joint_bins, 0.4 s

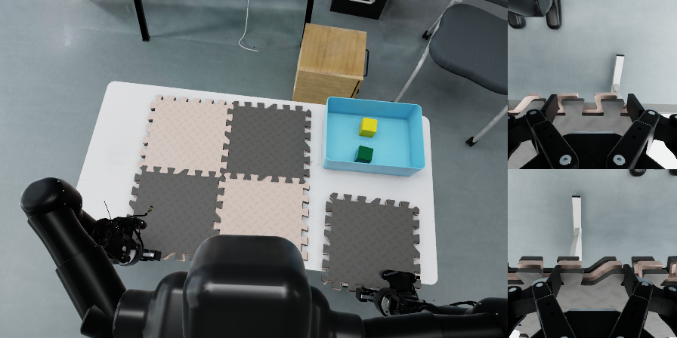R joints 67 -78 -55 120 -79 -12 -23, 135 -391 29, 26 -1 -97, 1 100 0, 73. L joints -92 41 75 -118 37 16 14, 165 334 12, 6 0 -100, -2 100 0, 84. Camera 31 -15 1219, 36 2 -93, 11 -99 2

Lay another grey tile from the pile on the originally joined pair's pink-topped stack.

154 85 134 141 112 177 136 174 128 128 128 128 128 128 128 245
